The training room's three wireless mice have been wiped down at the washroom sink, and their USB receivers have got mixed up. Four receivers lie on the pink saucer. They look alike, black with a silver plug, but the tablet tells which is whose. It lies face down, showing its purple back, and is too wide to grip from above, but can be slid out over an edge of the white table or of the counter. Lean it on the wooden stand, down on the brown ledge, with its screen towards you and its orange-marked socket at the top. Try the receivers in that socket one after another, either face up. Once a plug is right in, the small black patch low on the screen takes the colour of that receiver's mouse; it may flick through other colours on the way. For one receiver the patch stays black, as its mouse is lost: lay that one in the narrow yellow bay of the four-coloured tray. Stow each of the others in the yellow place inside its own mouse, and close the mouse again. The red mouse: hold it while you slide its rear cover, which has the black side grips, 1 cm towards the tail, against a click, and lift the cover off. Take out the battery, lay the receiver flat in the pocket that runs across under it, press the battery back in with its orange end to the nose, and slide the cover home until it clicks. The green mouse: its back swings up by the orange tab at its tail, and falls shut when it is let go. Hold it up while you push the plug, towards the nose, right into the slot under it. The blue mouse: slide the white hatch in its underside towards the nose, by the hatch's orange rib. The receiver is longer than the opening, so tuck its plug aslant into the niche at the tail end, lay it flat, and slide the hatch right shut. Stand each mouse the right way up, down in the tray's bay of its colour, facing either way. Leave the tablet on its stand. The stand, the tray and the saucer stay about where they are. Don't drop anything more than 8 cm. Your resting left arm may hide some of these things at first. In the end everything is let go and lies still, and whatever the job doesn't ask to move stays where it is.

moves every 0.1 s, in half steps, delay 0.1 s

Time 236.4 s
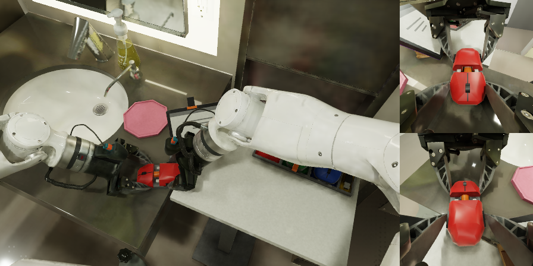C556 R478672335443582499498500600063e567575283 L466676334577564503503501400062e370589274

R514456498
R527448494
R547466493
R563492489
R557504490
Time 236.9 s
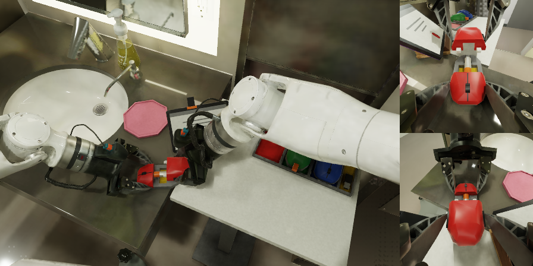C556 R485664334443582499498499600063e572571278 L466676334577564503503501400062e370589274

R555502488e535512475
R563502487e538514470
R553504488498500500490
R537516490
R529522494
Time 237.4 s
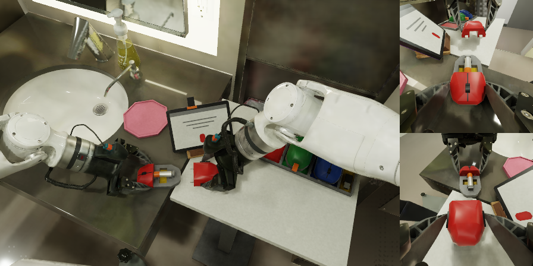C556 R500665331443582499498500600063e580573271 L466676334577564503503501400062e370589274

R529524494
R516524496
R504524497
R500522498
R498518498
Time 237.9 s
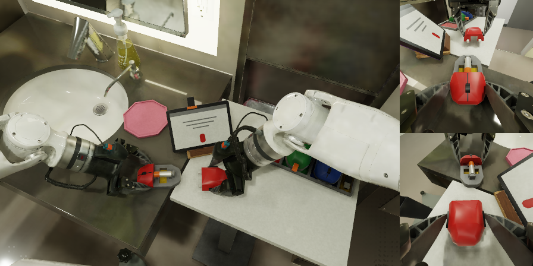C556 R504671331443582499498500600063e582575271 L466676334577564503503501400062e370589274

R498516500
R500510498
R500510498
R500510498
R500514498
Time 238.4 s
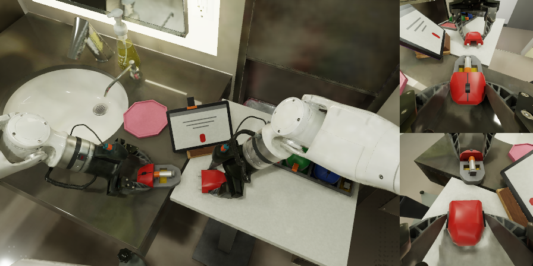C556 R504674330443582499498500600063e581576271 L466676334577564503503501400062e370589274

R498510500
R498504498
R500500500e504510499
R500500500500498500514e504510499
R498500498500500500514
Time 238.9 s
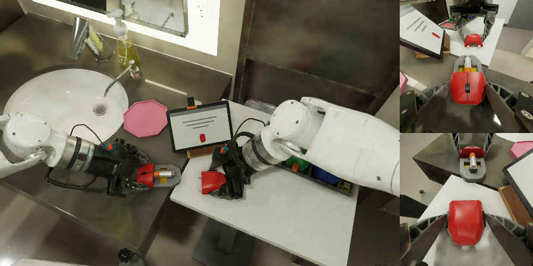C556 R504676330443582499498500600064e582578272 L466676334577564503503501400062e370589274

R498500498500500500511
hold
hold
hold
hold
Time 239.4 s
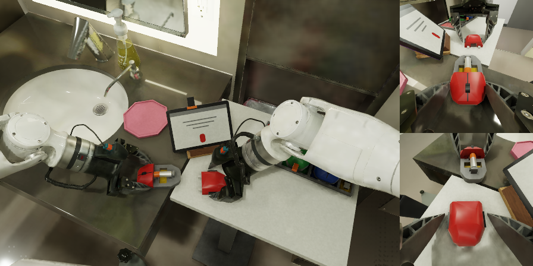C556 R504676330443582499498500600075e582577272 L466676334577564503503501400062e370589274

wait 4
R516478502
R531458502
R499454510501500494487
R463464510502500488487
R434476506502498486474
R428490507502498486480
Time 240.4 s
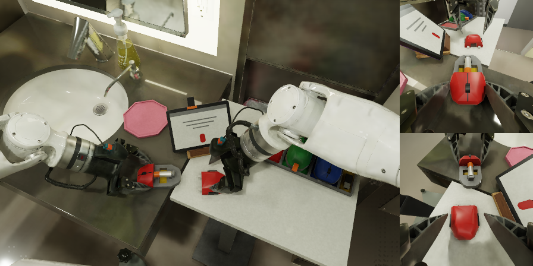C556 R503668332448586499498500600059e580573272 L466676334577564503503501400062e370589274

R436496505501498490490e461498534
R438494505501498490485e460502532
R436498507502500488486
R436496505502498490493
R466498503
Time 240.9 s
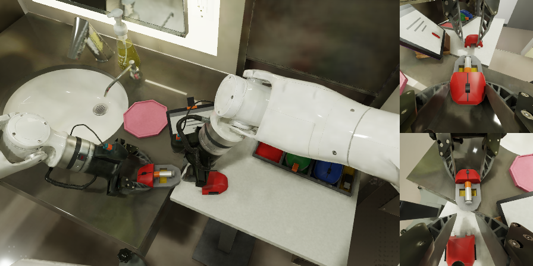C556 R486667333458591499498500600032e568571281 L466676334577564503503501400062e370589274

R475498506499500496500
R473500506499502494500
R466498503501500494500
R474498504
R480498503499498496500
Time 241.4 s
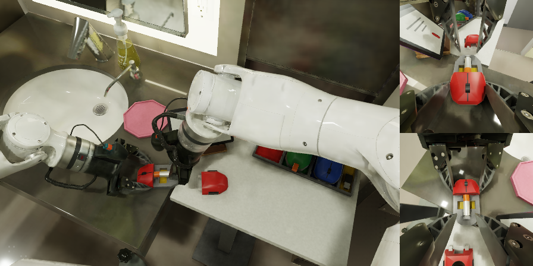C556 R479666334463593499498500600031e561570285 L466676334577564503503501400062e370589274

R484500502
R486500502e491506505
R488500502502500498500
R486500500
R484498500500500498500
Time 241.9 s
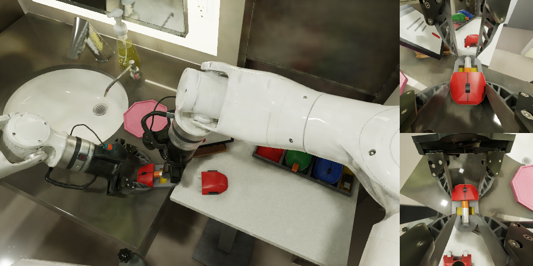C556 R475666335465594499497500600031e557571286 L466676334577564503503501400062e370589274

R490498501
R496500501
hold
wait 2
R500512498
R500520498
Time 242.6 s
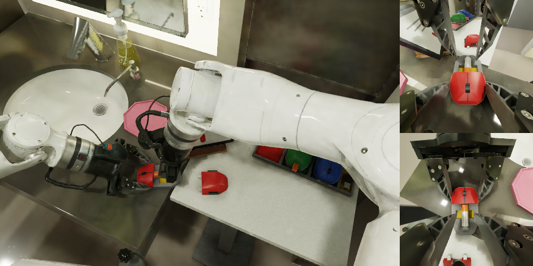C556 R474666335466594499497500600031e555571287 L466676334577564503503501400062e370589274

R499522496
R498518498
R498516498
R500512500
R500512500
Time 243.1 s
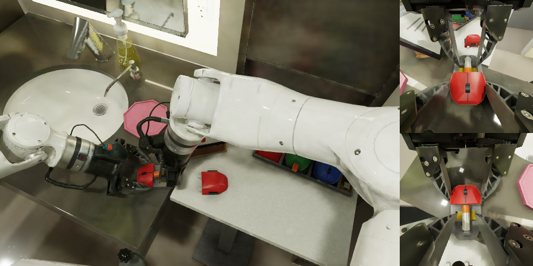C556 R473671334466594499497500600031e555573288 L466676334577564503503501400062e370589274

R496512501
R496512501
R498506502
hold
R500500502502500500469
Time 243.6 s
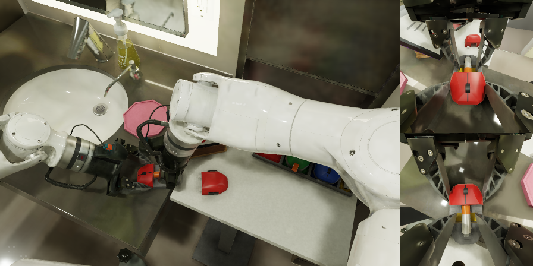C556 R473673334466594499498500600031e555574289 L466676334577564503503501400062e370589274

R500500500502500500469
R500500498500500500484
R500500500500500500488
R500500500500500500488
R500500500500500500488
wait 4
R500490500
R500480500
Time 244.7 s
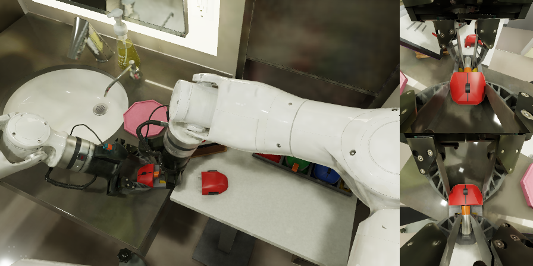C556 R473673334466594499497500600013e555574288 L466676334577564503503501400062e370589274

R500458502
R500442502
R501460504
R500486502
hold
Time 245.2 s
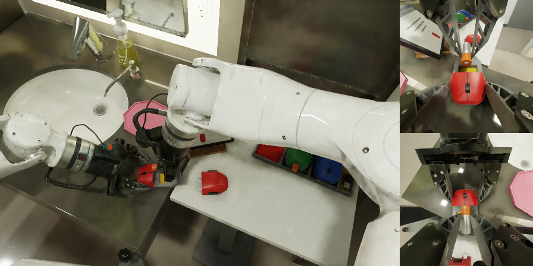C556 R473664335466594500497499600013e556569287 L466676334577564503503501400062e370589274

hold
R529492494 L500500500500500500525
R557482492 L500500500500500500525
R570478494 L500500500500500500520
R542486494
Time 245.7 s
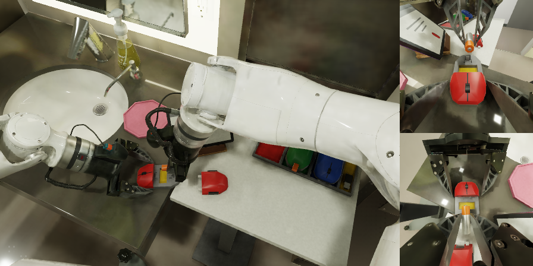C556 R481662333466594499498500600013e561568284 L466676334577564503503501400083e370589274

R541486492 L486484500
R555482488 L473468498
R570478494 L468460503
R542486494e533502477 L482474503
R542484494e533504477 L491474509503504504500
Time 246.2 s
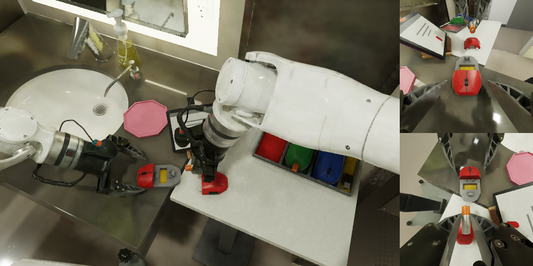C556 R495658331466594499498500600013e570565276 L462670334577564503503501400085e368588270

R555482488 L494468511505510509500
R568478492 L493460519508512511500
R542486496 L494474513505506507500
R542486496 L502480516507508509492
R557482490 L509480517508514513492
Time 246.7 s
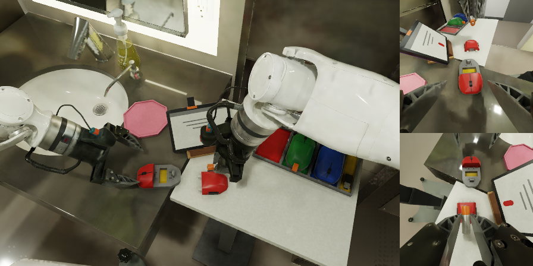C556 R507654329466594499498500600013e578565269 L460664336572569499495504400084e369585271

R570478494 L514472524510518515495
R542484496 L507482517507510509500
R542484496e524510474 L507486517507508509494
R557480492e530512467 L509486517508512515495
R568478492 L515478520511516517500
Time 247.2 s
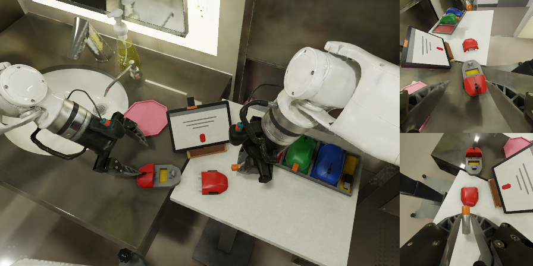C556 R522649327466594499497500600013e585565261 L463660339564577496482510402074e374581278

R544486498 L508484515507510509500
R544486498 L506488515508508511494e514494516
R557480492 L509488517508512515494
R570476496 L519482517510514515500
R544484500 L508490513508508511500
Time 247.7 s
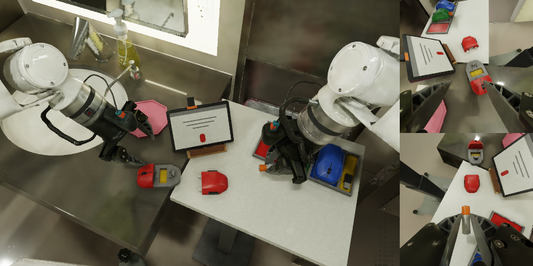C556 R536645325466594499497500600013e590566254 L466656342553585495469514406067e380576284

R544486498 L508488513508508511493
R557482492 L511488517508510515493
R572478493 L515484520511512517500
R546484497 L508488515510508511500
R517492504 L511486517513510516494
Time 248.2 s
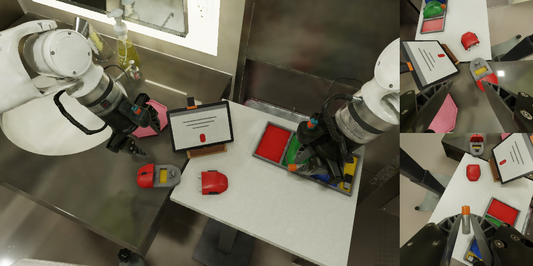C556 R550641323466594499497500600013e593567248 L469653346542591497458516411061e388570289

Re492480499 L517484522516516524494
Re490476498 L524480527520518527491
R502498502 L520480529522516527494
L522482527520516525491
L520484527520516525493
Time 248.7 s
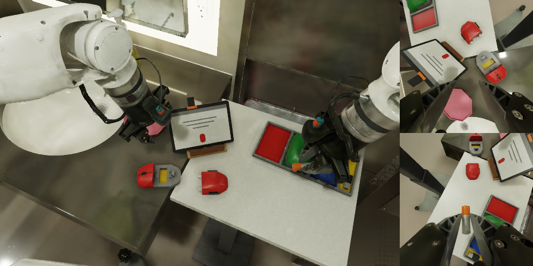C556 R551640323466594499498500600013e592564247 L474650351521597507442518421048e400562294

L519486530522516527491
Re492480499 L520486529524516527494
Re490476498 L520486529524516525494e552482507
L520486529524518523500e549486505
L524488527524518523500
